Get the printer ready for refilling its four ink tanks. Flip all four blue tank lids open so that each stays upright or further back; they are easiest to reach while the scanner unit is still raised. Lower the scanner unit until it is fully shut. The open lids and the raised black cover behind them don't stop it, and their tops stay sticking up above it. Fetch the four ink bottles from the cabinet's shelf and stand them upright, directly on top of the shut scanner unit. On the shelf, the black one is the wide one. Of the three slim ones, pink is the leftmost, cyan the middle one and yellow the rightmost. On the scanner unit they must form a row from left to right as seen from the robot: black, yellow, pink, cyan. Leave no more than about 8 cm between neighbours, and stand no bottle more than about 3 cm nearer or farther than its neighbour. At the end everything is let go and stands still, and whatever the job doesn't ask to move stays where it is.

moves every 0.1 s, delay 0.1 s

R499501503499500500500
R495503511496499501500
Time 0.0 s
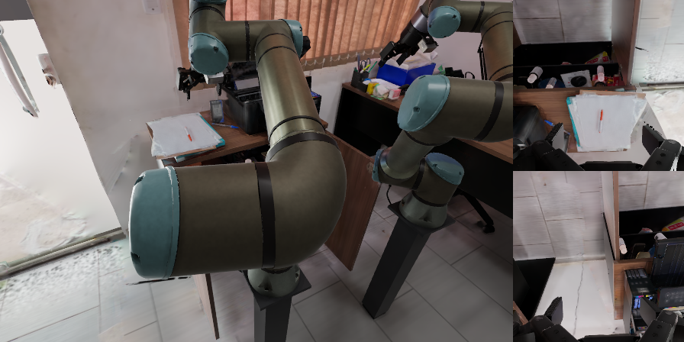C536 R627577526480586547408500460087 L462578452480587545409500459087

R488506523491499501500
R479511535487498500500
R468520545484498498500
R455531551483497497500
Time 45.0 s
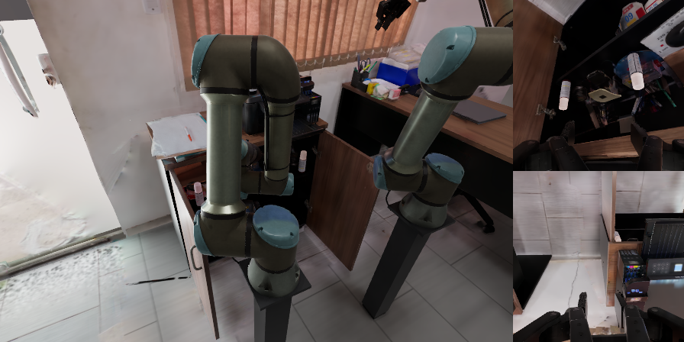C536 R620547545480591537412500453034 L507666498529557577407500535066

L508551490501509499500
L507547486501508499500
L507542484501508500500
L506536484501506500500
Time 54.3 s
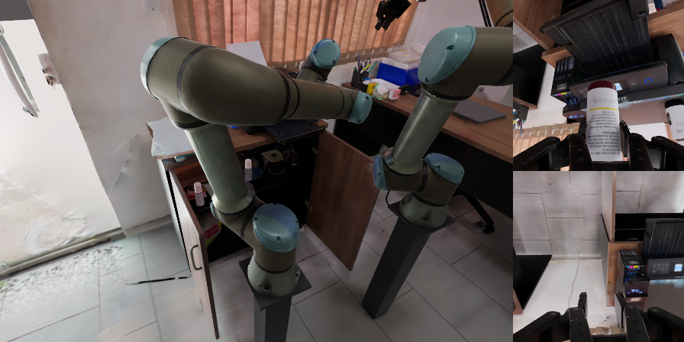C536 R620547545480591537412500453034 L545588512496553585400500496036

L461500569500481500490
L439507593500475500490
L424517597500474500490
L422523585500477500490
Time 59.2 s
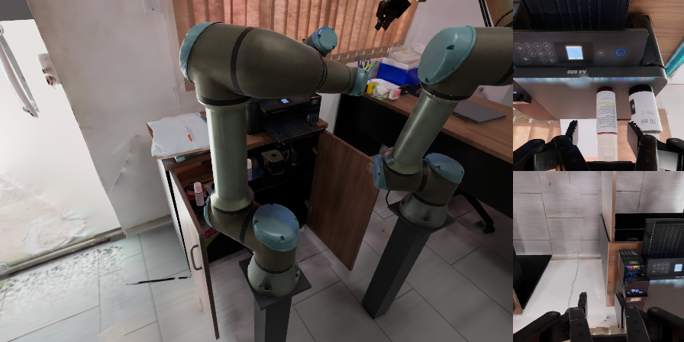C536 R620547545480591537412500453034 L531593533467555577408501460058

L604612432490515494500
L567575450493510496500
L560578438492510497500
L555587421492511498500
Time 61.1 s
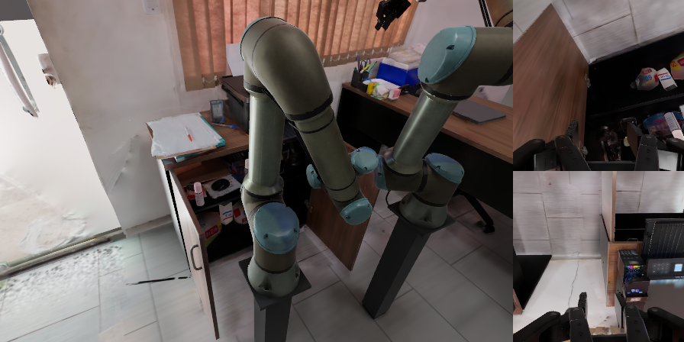C536 R620547545480591537412500453034 L575670466497576565400500494058

L487507523501495499500
L481509530501494499500
L475512537502493499500
L467515541503492499500
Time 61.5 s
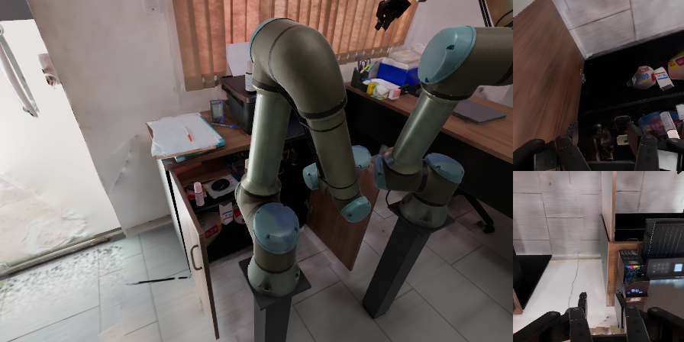C536 R620547545480591537412500453034 L569673477493575566401502487058

L458517545503490499500
L449520547503489500500
L439522547504488500500
L429525545505488501500
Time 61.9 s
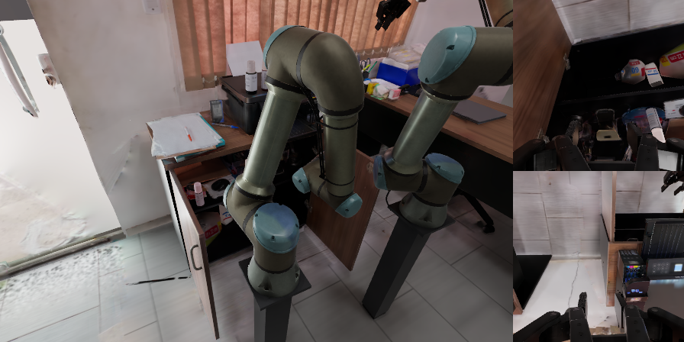C536 R620547545480591537412500453034 L551680493484572568403504474058

L419526540505488501500
L410528533505487502500
L404529524505487502500
L400529514506487503500
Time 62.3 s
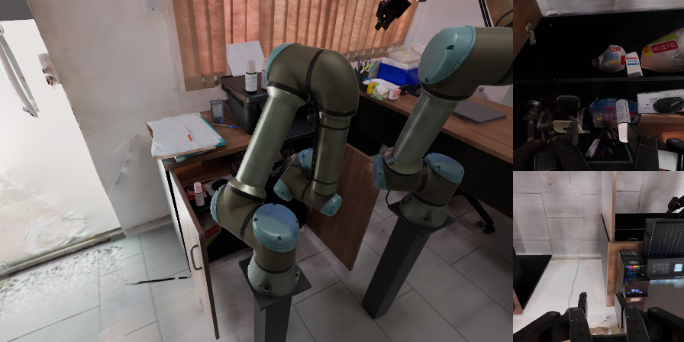C536 R620547545480591537412500453034 L519690506472567569409504459058

L398528504505487504500
L400528493505487504500
L403526484504487505500
L409525476504488505500
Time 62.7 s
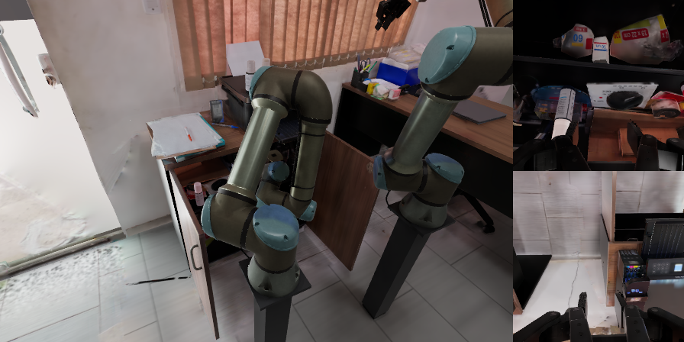C536 R620547545480591537412500453034 L483700505458560568417503445058

L418522471503489505500
L428519468503490504500
L440516468503491504500
L453513471502493503500
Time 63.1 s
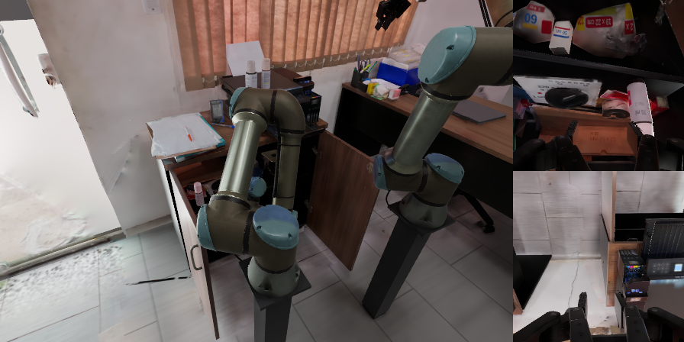C536 R620547545480591537412500453034 L455707494446555563425501434058

L466509477501495503500
L480505486500497502500
L491502494
L497500498
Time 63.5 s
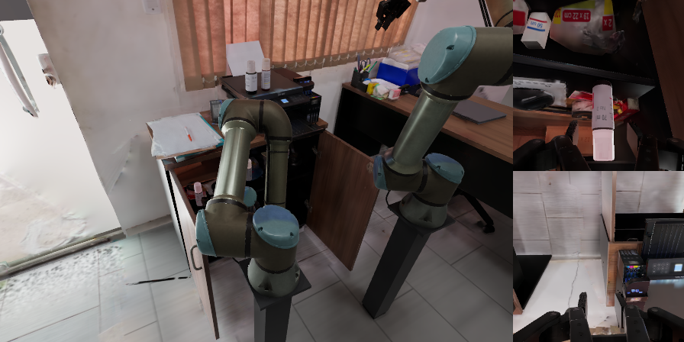C536 R620547545480591537412500453034 L446710488441553561428500431058

hold
hold
hold
L493509508
L476525527
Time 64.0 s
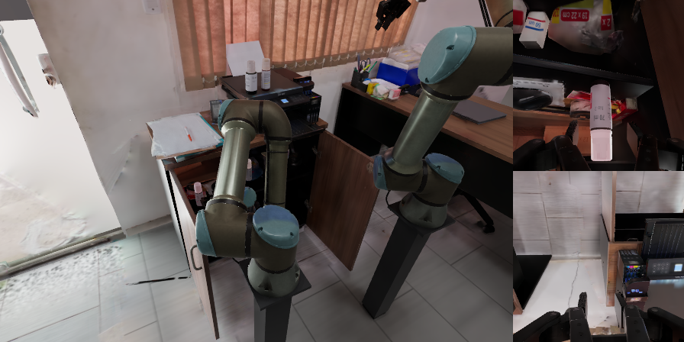C536 R620547545480591537412500453034 L445710488441553561428500431058

L457538544
L456532541
L474516521
L493504505
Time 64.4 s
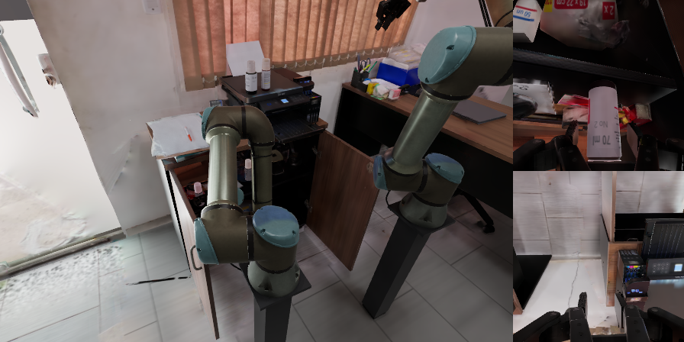C536 R620547545480591537412500453034 L432721501441553561428500431058

hold
hold
hold
L500500500500500500460
L500500500500500500460
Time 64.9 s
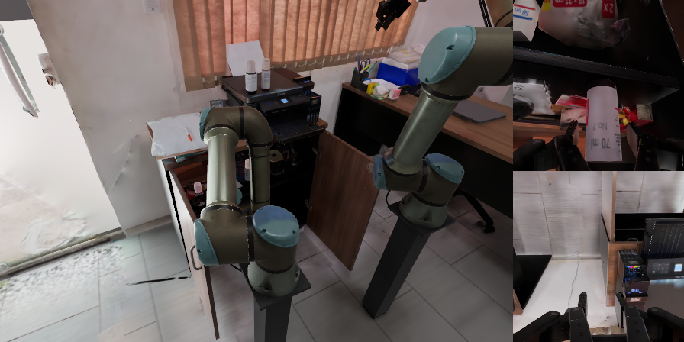C536 R620547545480591537412500453034 L432721501441553561428500431058

L500500500500500500460
L500499500500500500460
L500499500500500500463
L500499500500500500463
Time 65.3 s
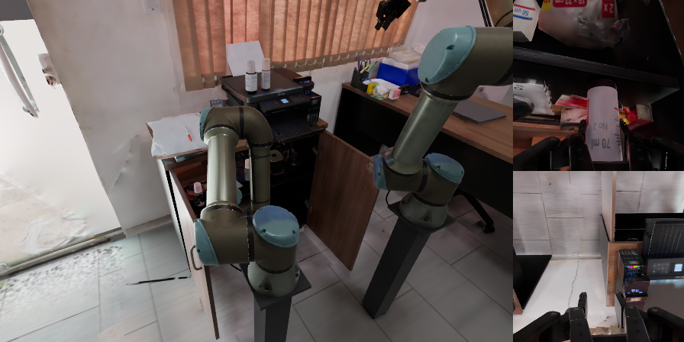C536 R620547545480591537412500453034 L432721501441553561428500431036

L503492499500501500463
L506486498
L513478497501505500490
L518476497501507500490
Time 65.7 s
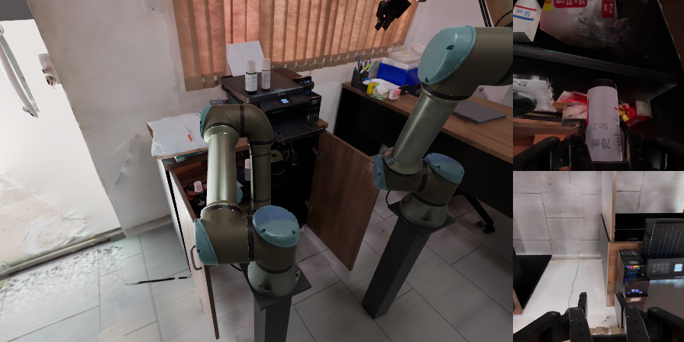C536 R620547545480591537412500453034 L434717500442553562427500432036

L528471495500512500490
L535468495500514500490
L543465493500517500490
L547465493501518500490
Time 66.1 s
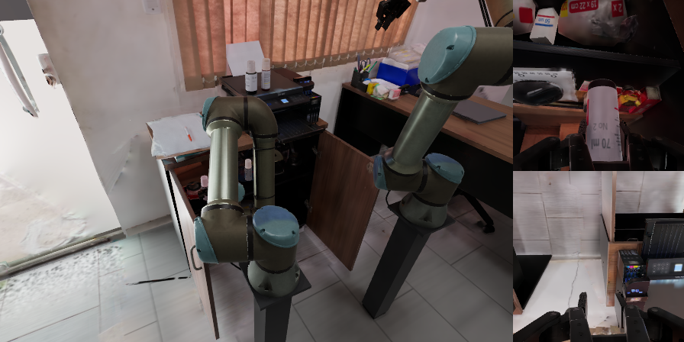C536 R620547545480591537412500453034 L444708498452553570418500443036

L549465492500520500490
L549466492500520500490
L549467492500520500490
L549469493501520500490
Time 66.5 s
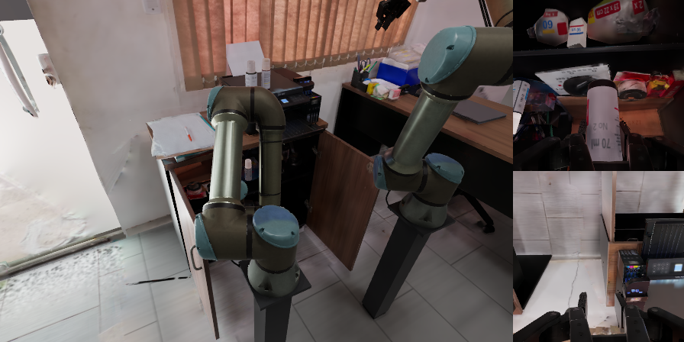C536 R620547545480591537412500453034 L464694495472553580405500468036

L548468493501520500490
L548467493500520500490
L548463493500519500490
L547461493500519500490
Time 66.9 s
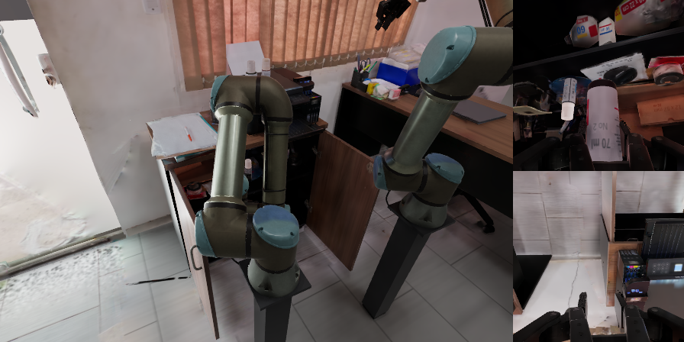C536 R620547545480591537412500453034 L481682493494553585400500493036

L544456494500518500490
L540453495500518500490
L529450498500513500490
L518451500501509500490
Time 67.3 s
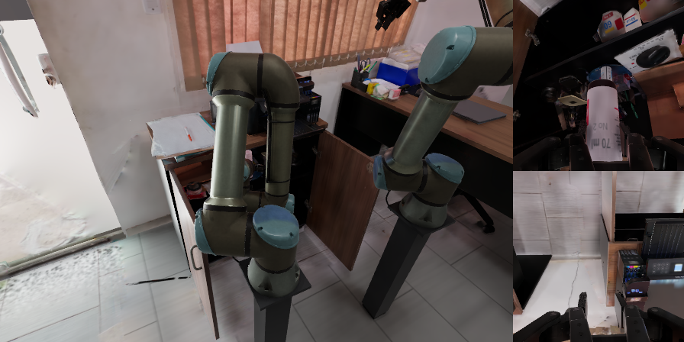C536 R620547545480591537412500453034 L496666491512553584401500515036

L505452504501503500490
L499454506501500500490
L501452509500497500490
L506451510500496500490
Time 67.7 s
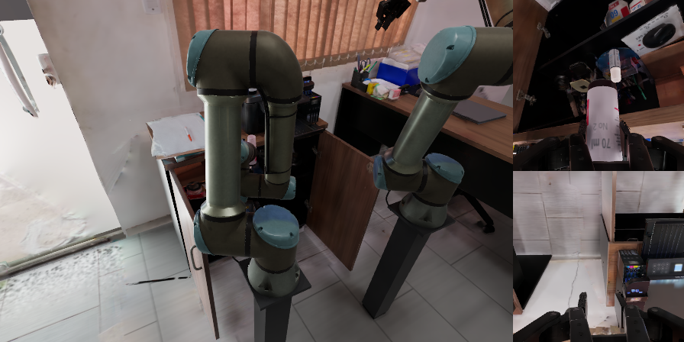C536 R620547545480591537412500453034 L497649493513553584401500516036

L513450512500496499490
L516450513501496499490
L521449514501496500490
L524447514501496500490
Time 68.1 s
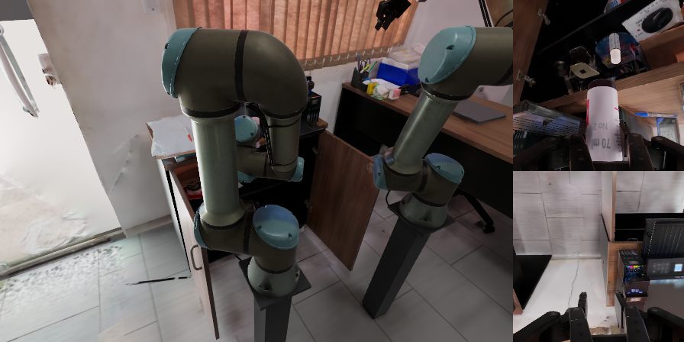C536 R620547545480591537412500453034 L502633497510553584401500511036

L527446514500496500490
L528446514500496500490
L530446514500496500490
L531446514501496500490
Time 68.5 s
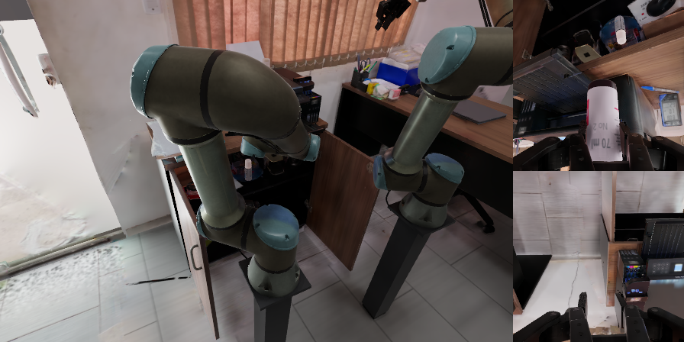C536 R620547545480591537412500453034 L511614502505553584400500506036

L532447514501496500490
L532449514501496500490
L520467509
L508485504
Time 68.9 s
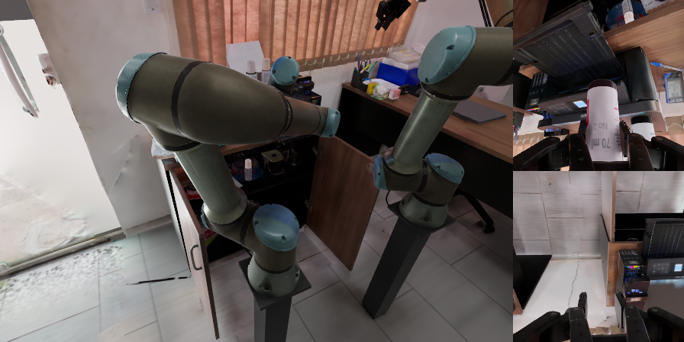C536 R620547545480591537412500453034 L523595507501553585400500501036

hold
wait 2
L501498507500498500490
L502494524499494499490
L504490548498488499490
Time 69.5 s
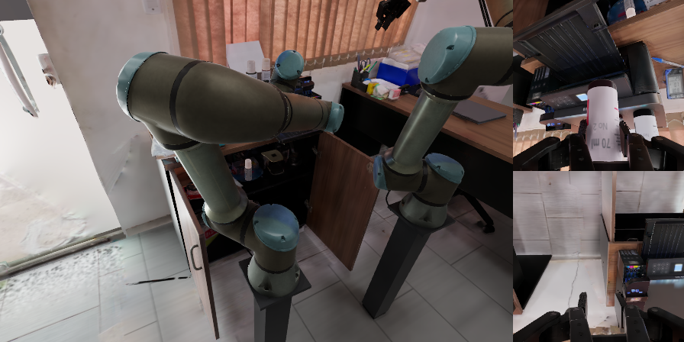C536 R620547545480591537412500453034 L524593510498553585400500498036

L505489570498484499490
L506493584499480500490
L505500590500479500490
L504508588500479501490
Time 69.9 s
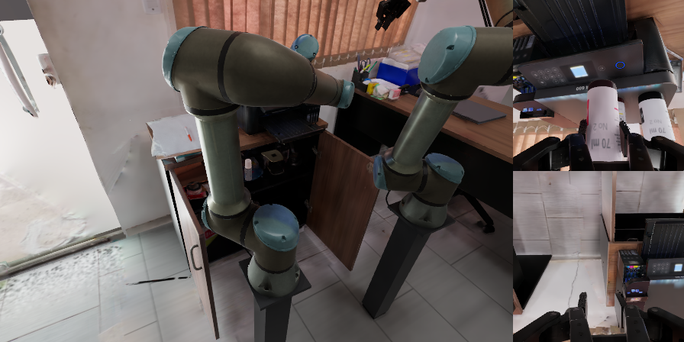C536 R620547545480591537412500453034 L526590538479554582403501475036

L502515579501482501490
L501517563501485501490
L500513540501491501490
L500506518500496500490
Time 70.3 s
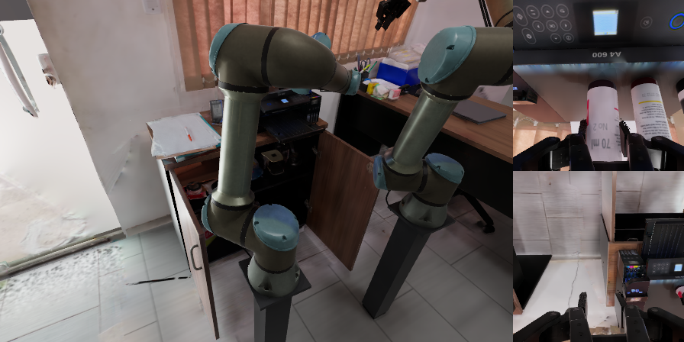C536 R620547545480591537412500453034 L526594561464553577409500458036

L500503504
hold
hold
hold
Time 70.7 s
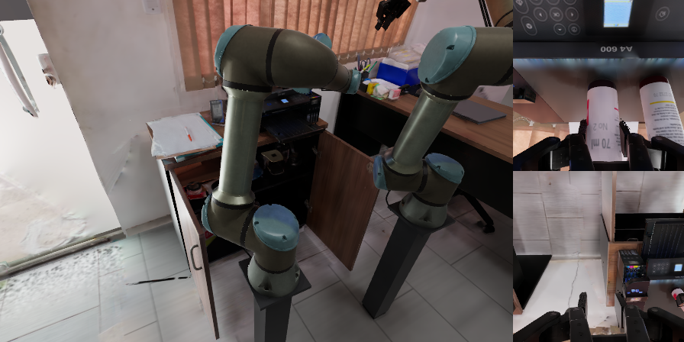C536 R620547545480591537412500453034 L526595564463553576410500456036

L500502500
L500502500
L500503500
L500504500
L500504500
L500503500
L500503500
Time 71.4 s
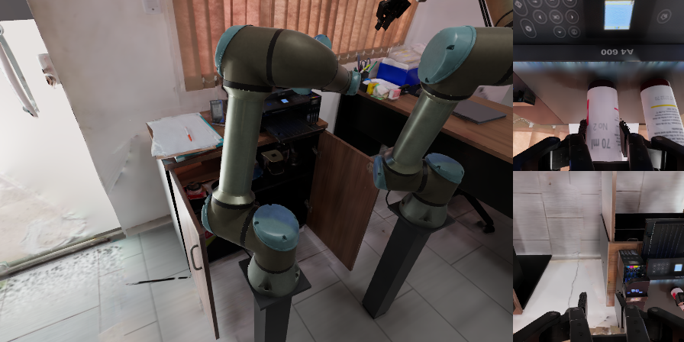C536 R620547545480591537412500453034 L527596564463553576410500456036

L500503500
L499504500
L500500500
hold
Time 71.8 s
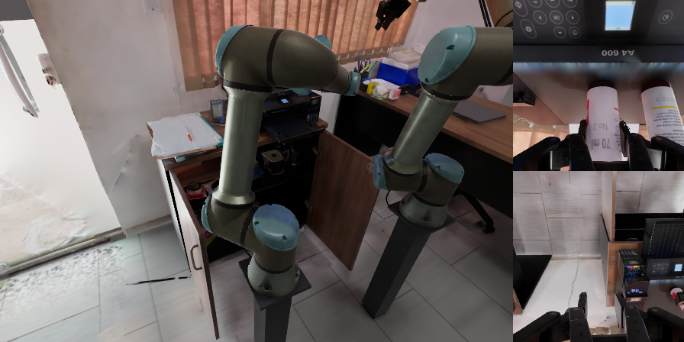C536 R620547545480591537412500453034 L527596564463553577410501456036

L500499500
L500498500
L501497500
L501498500
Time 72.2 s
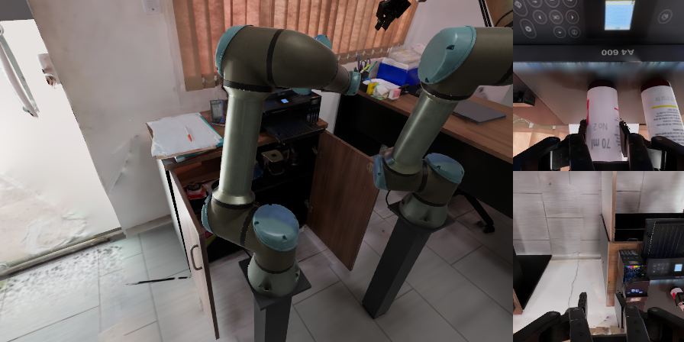C536 R620547545480591537412500453034 L527596564463553576410500456036

L500498500
hold
hold
L500498499501500500522
L500498499501500500522
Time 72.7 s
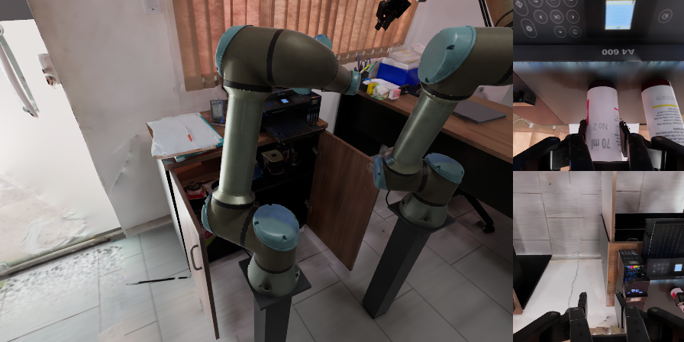C536 R620547545480591537412500453034 L527596564463553576410500456036

L500499499501500500522
L500500499500500500517
L503496494500500500505
L506493489
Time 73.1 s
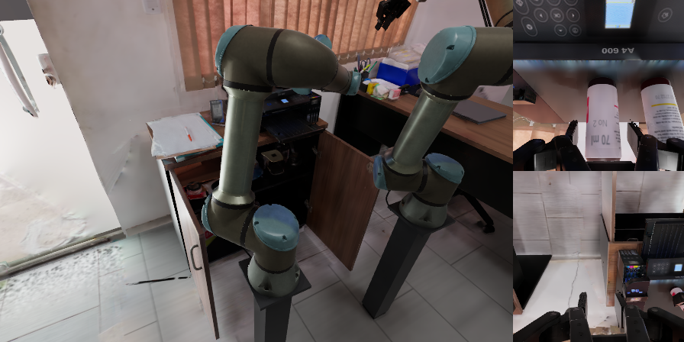C536 R620547545480591537412500453034 L527595564463552577410501456058

L512483476
L517476466
L521468457
L522468455
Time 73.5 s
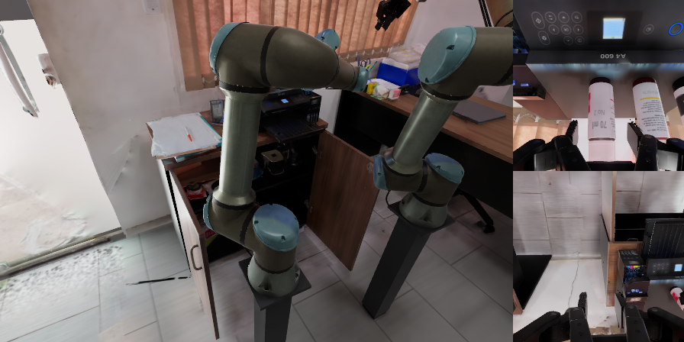C536 R620547545480591537412500453034 L533587552463553576410500456058

L514479471
L506491488
hold
hold
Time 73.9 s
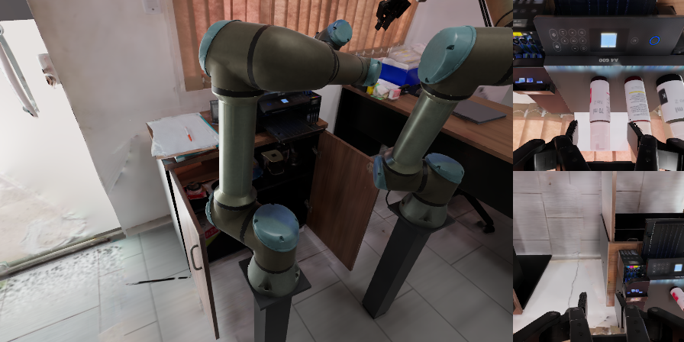C536 R620547545480591537412500453034 L536582545463552577410501456058

hold
L505504495500501500500
L518515481499505500500
L535529460497510499500
L546541443495515498500
L547549431495517498500
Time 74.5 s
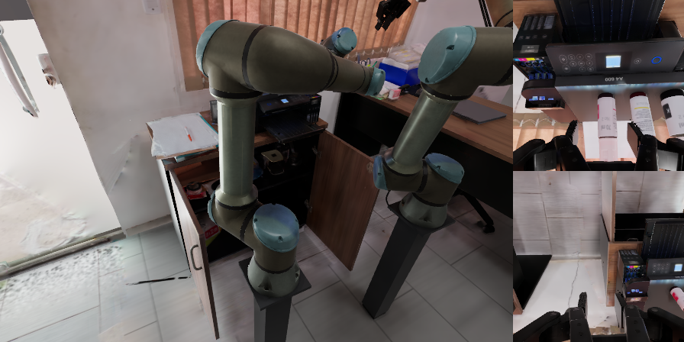C536 R620547545480591537412500453034 L546591533471555578406500466058

L542553427495518499500
L533552430495517499500
L523543443495514499500
L513528462497509499500
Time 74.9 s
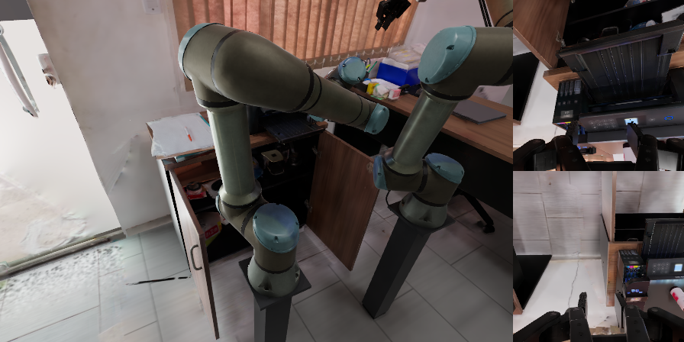C536 R620547545480591537412500453034 L559608511487560579401500485058

L506512483499504500500
L502503496
hold
hold
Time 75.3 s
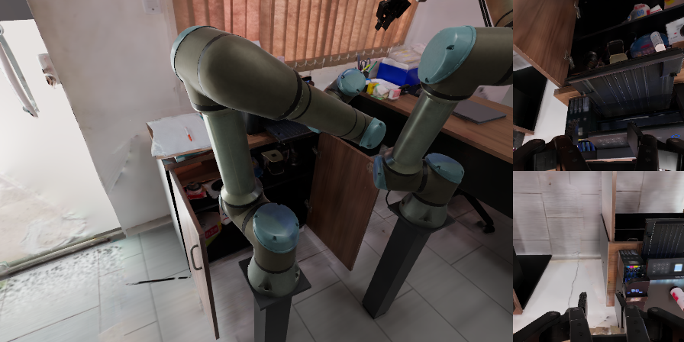C536 R620547545480591537412500453034 L561613504492562578400500490058

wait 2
L503507499
L512526498499500499500
L523554494497500499500
L531580489496500499500
L532597481496500499500
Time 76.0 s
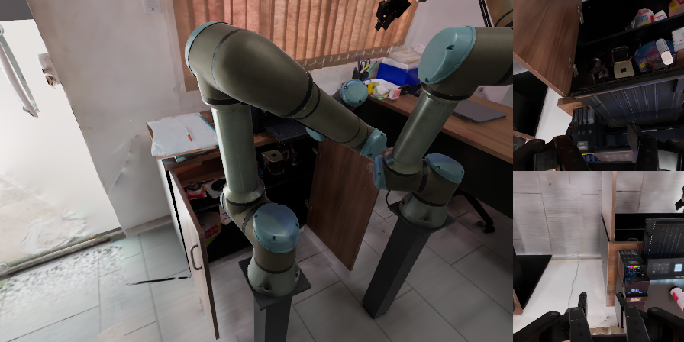C536 R620547545480591537412500453034 L568629503493564577400501490058

L526605473496500500500
L517604467496500500500
L507597463496500500500
L497584463497500500500
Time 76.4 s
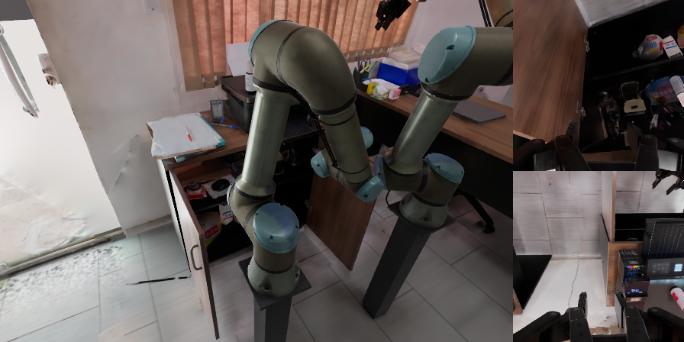C536 R620547545480591537412500453034 L576667492493567574400501490058

L491568466
L489549473498500501500
L492529483
L496512492
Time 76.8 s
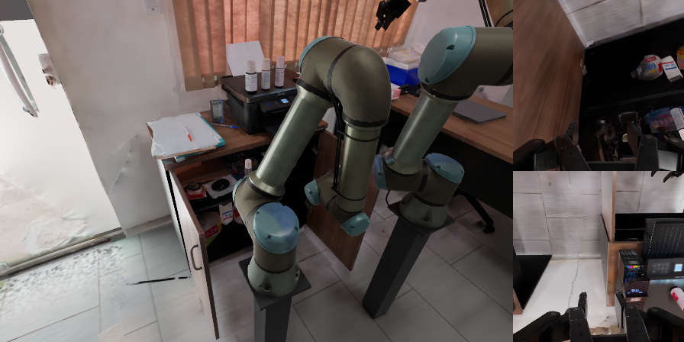C536 R620547545480591537412500453034 L572687481493569572400500490058

L499504498
hold
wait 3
L498501503
L494505512499499499500
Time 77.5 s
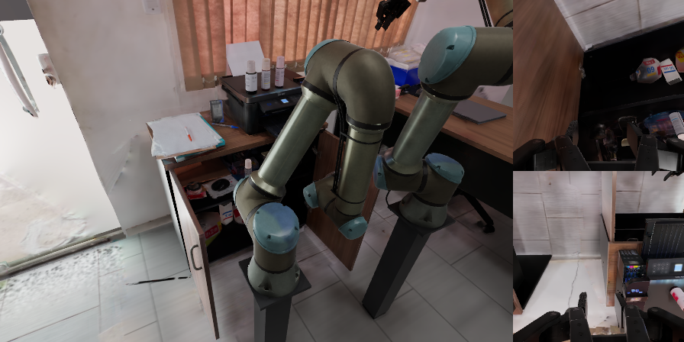C536 R620547545480591537412500453034 L572688481493569572400500490058

L487511526498498498500
L477516541498497497500
L466520553498497497500
L453523562500497497500
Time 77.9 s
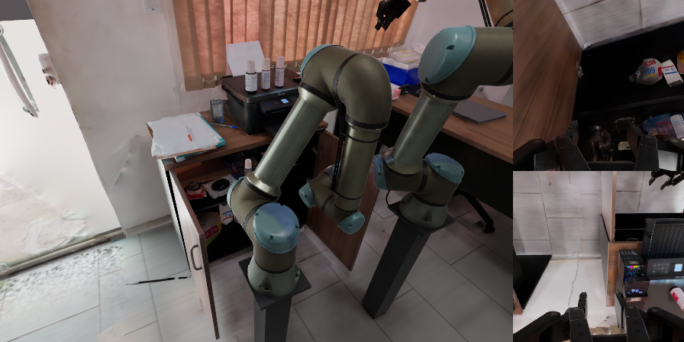C536 R620547545480591537412500453034 L565693494493571570401503487058

L440525567502498498500
L425525567505498499500
L413523563507498500500
L403521554509498501500
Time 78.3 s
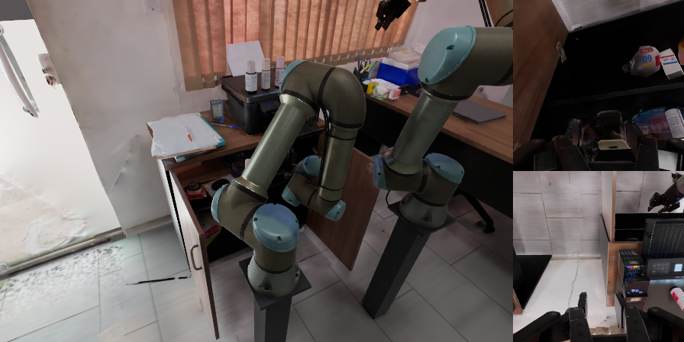C536 R620547545480591537412500453034 L539701519492567573401506484058

L401519542511499503500
L404516529511499505500
L415513518509499506500
L433510510507498506500
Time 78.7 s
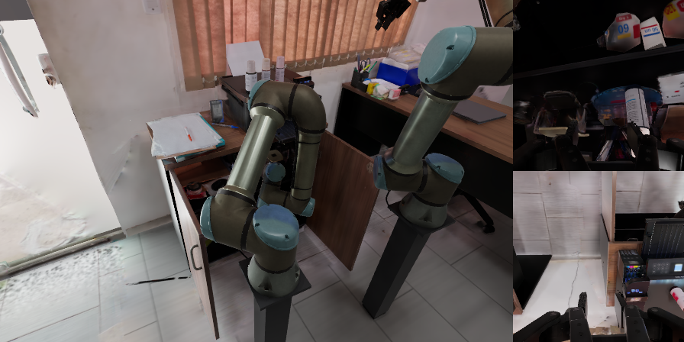C536 R620547545480591537412500453034 L504707531488557582401503483058

L458506504505499504500
L483503501
L496501500
hold
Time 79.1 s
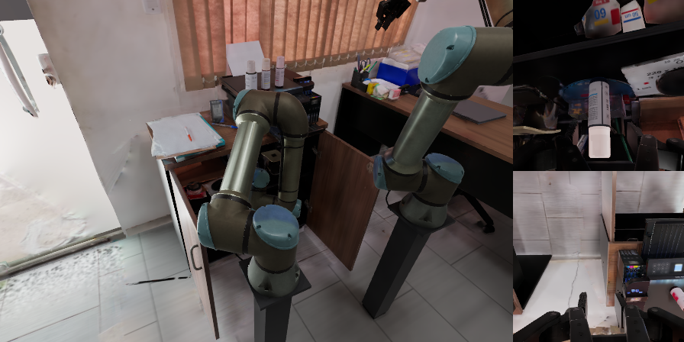C536 R620547545480591537412500453034 L493709532485552584402500483058

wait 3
L499508511
L495525537
L490539559
L489536555
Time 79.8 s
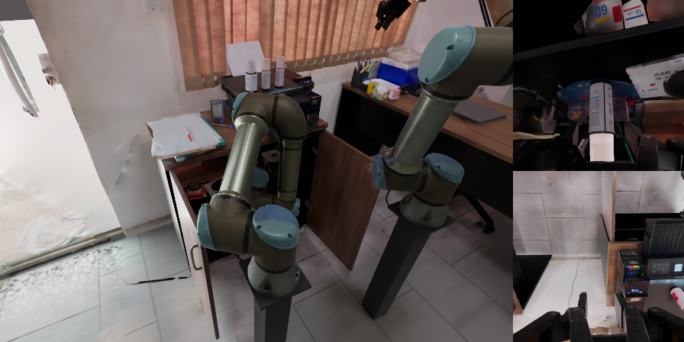C536 R620547545480591537412500453034 L492716543485552584402500483058

L493519528
L498505507
hold
hold
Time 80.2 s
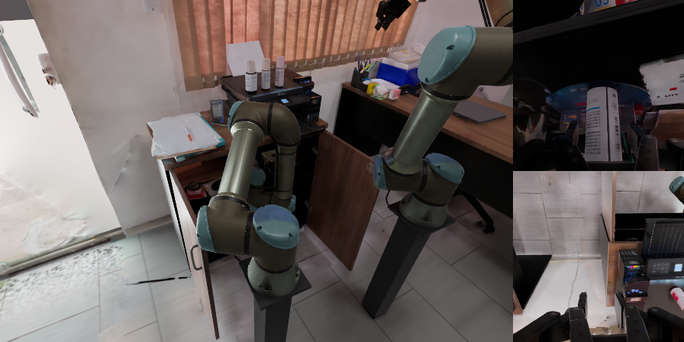C536 R620547545480591537412500453034 L490721550485552584402500483058

hold
L500499500500500500460
L500499500500500500460
L500499500500500500460
L500499500500500500460
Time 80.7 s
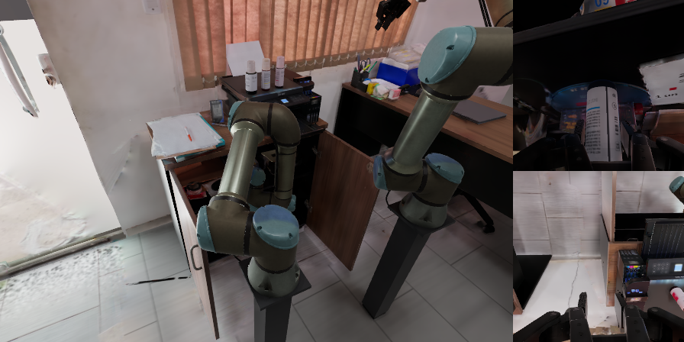C536 R620547545480591537412500453034 L490721550485553584402500483037

L500499500500500500463
L500499500500500500463
L500492499500500500464
L500485497
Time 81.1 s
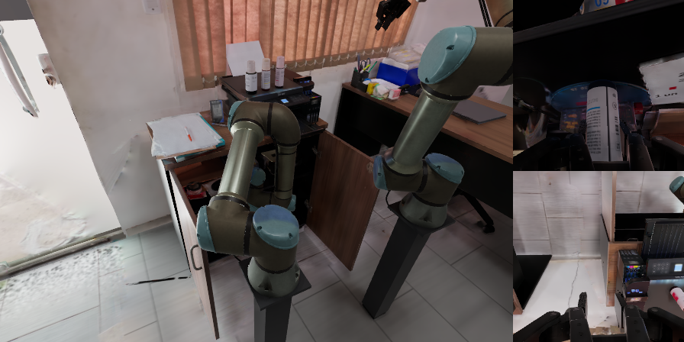C536 R620547545480591537412500453034 L490720550485553584402500483036

L503477491500501500490
L505476486500503500490
L506480484500504500490
L505487486500504500490
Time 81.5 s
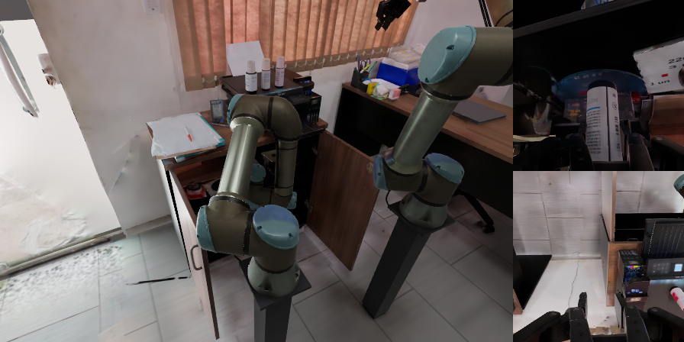C536 R620547545480591537412500453034 L491713547487553584401500485036

L504492486500503500490
L505492486500503500490
L505492486500503500490
L505491487500504500490
